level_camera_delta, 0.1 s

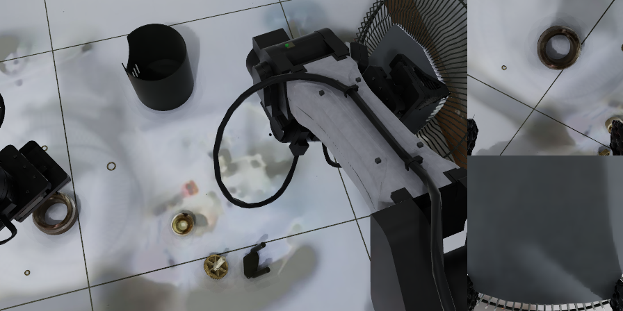R 223 612 302, 88 42 21, 36 -89 29, 92. L -252 637 185, -2 100 8, 69 -4 72, 93. Camera 787, 0 93 38, 100 0 0

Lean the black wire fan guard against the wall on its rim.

R505503513507501496485 L500500500500500500501
